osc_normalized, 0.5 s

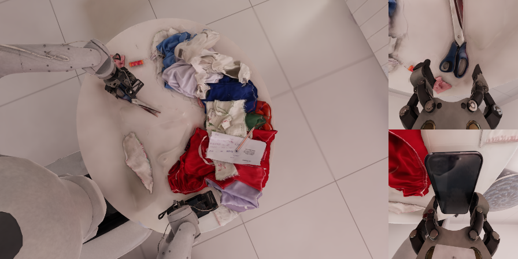R 288 -185 45, 1 0 -100, -1 -100 0, 81. L 270 378 53, 11 -19 -98, -89 -45 -1, 90. Camera 395 -33 1107, 6 12 -99, 90 -43 0

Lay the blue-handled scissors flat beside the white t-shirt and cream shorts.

[0.000, 0.000, 0.000, 0.000, 0.000, 0.000, 0.34, -0.041, 0.091, -0.004, 0.025, 0.024, -0.053, -0.89]
